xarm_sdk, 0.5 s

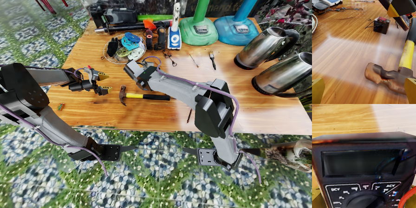R 415 74 94, 66 0 -75, -6 -100 -5, 76. L 398 324 88, 40 -86 -32, -90 -43 1, 89. Camera 54 2 572, 39 4 -92, 4 -100 -2
right.set_servo_cartesian([415.3, 73.6, 93.9, -175.8, -41.4, -6.5])
right.set_gripper_position(694)
left.set_servo_cartesian([398.3, 323.6, 88.0, 177.5, -71.6, -62.3])
left.set_gripper_position(816)

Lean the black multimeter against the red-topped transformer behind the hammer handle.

right.set_servo_cartesian([407.7, 72.5, 54.4, -178.5, -39.4, -4.9])
right.set_gripper_position(545)
left.set_servo_cartesian([398.4, 323.6, 88.1, 177.7, -71.7, -62.4])
left.set_gripper_position(821)
